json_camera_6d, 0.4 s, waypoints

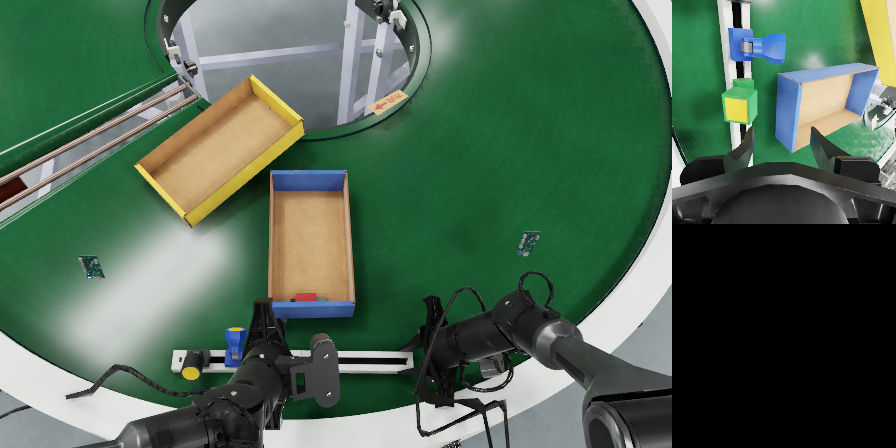R 109 214 840, -60 41 69, -2 -87 50, 30. L -77 162 733, 10 -14 98, -6 -99 -14, 51. Camera 850, 5 -48 -88
{"right": {"position": [0.109, 0.214, 0.840], "rotation": [-0.800, -0.284, -0.529, -0.021, -0.867, 0.498], "gripper": 0.030}, "left": {"position": [-0.077, 0.162, 0.733], "rotation": [-0.993, 0.045, 0.110, -0.059, -0.989, -0.136], "gripper": 0.051}}

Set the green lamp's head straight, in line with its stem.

{"right": {"position": [0.113, 0.218, 0.845], "rotation": [-0.815, -0.264, -0.515, -0.027, -0.872, 0.489], "gripper": 0.000}, "left": {"position": [-0.082, 0.193, 0.714], "rotation": [-0.958, -0.073, 0.277, -0.007, -0.961, -0.277], "gripper": 0.052}}
